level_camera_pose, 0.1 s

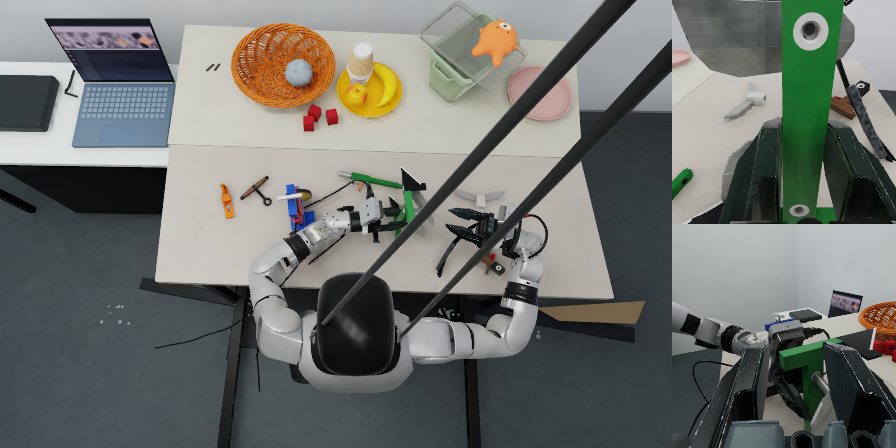R 246 815 278, -95 -11 31, 29 11 95, 31. L 169 937 321, 100 3 9, 9 -1 -100, 20. Camera 1046, 1 95 31, 100 -1 0
R562704319405489531529511595031 L542734330600503509509499400020

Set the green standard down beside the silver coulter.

R559706319405493532532473591032 L542734330600503509509499400000
